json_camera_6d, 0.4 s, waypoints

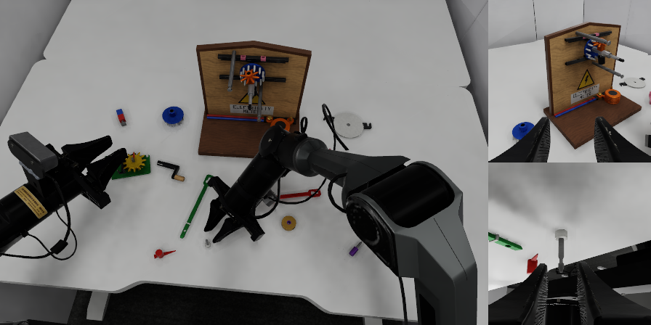R -55 134 676, -56 73 40, 61 69 -40, 20. L -217 -21 571, 62 -57 53, 78 54 -32, 31. Camera 702, 0 -50 -87
{"right": {"position": [-0.055, 0.134, 0.676], "rotation": [0.567, -0.015, 0.824, 0.606, 0.685, -0.404], "gripper": 0.020}, "left": {"position": [-0.217, -0.021, 0.571], "rotation": [0.108, -0.611, -0.784, 0.777, 0.544, -0.317], "gripper": 0.031}}

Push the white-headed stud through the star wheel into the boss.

{"right": {"position": [-0.056, 0.134, 0.678], "rotation": [0.570, -0.014, 0.821, 0.599, 0.692, -0.403], "gripper": 0.021}, "left": {"position": [-0.217, -0.022, 0.571], "rotation": [0.105, -0.610, -0.785, 0.771, 0.549, -0.324], "gripper": 0.032}}
